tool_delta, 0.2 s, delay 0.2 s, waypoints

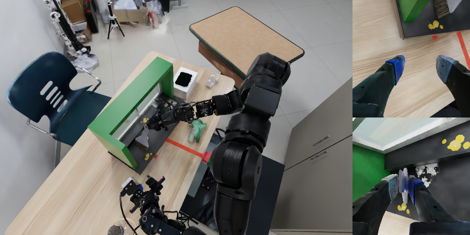R -130 765 393, -84 54 -4, 40 66 64, 10. L -123 767 159, -27 67 70, 69 -37 62, 40. Camera 902, 0 87 50, 100 0 0

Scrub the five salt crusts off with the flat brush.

R490484511499500501490 L500501500500501499501
